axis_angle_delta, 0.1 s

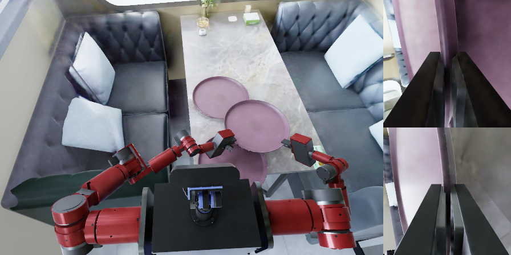R 406 -457 363, 72 44 -53, -40 -37 -84, 2. L 437 -191 361, 45 -75 -49, -25 41 -87, 4. Camera -151 31 1366, 56 -1 -83, -5 -100 -2

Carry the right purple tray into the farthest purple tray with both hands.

right position: 1.3 0.5 0.1; gripper: 0.0
left position: 1.0 0.6 0.0; rotation: 0.01 -0.04 1.00 1.1; gripper: 0.0
